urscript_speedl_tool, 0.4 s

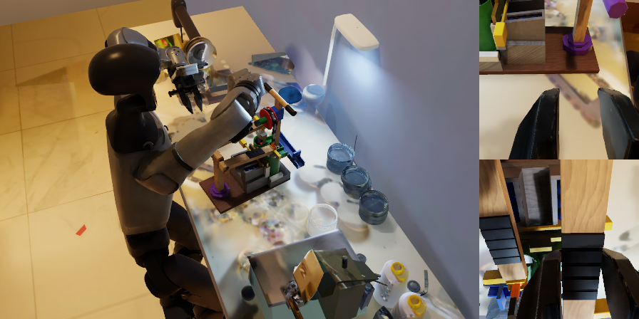R 6 848 855, 2 99 13, -51 -10 85, 22. L -121 886 979, 38 40 -83, -89 -8 -44, 22. Camera 1028, 0 75 67, 100 0 0

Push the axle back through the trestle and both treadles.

speedl(in_tool([0.000, 0.000, 0.000, 0.00, 0.00, 0.00]), a=5) # right
rq_move(255) # right
speedl(in_tool([0.006, 0.025, 0.058, -0.13, 0.32, -0.01]), a=5) # left
rq_move(187) # left
